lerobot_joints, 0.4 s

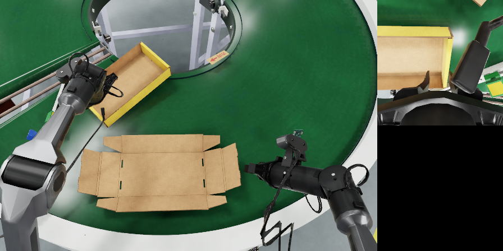R joints -11 70 -38 53 52 -33, 262 -205 136, 42 55 -72, -3 80 60, 30. L joints -16 126 -110 17 65 -65, 499 230 88, 32 20 -93, -70 71 -9, 30. Camera -2 2 850, 48 -6 -88, -2 -100 5
{"right_j1.pos": -11.4, "right_j2.pos": 70.5, "right_j3.pos": -37.5, "right_j4.pos": 52.7, "right_j5.pos": 52.4, "right_j6.pos": -33.2, "right_grip.pos": 36, "left_j1.pos": -15.6, "left_j2.pos": 126.0, "left_j3.pos": -110.2, "left_j4.pos": 16.8, "left_j5.pos": 65.3, "left_j6.pos": -64.7, "left_grip.pos": 36}

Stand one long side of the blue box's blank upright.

{"right_j1.pos": -11.4, "right_j2.pos": 72.4, "right_j3.pos": -37.6, "right_j4.pos": 52.6, "right_j5.pos": 52.9, "right_j6.pos": -33.4, "right_grip.pos": 37, "left_j1.pos": -15.9, "left_j2.pos": 125.0, "left_j3.pos": -109.6, "left_j4.pos": 17.8, "left_j5.pos": 66.8, "left_j6.pos": -65.0, "left_grip.pos": 37}
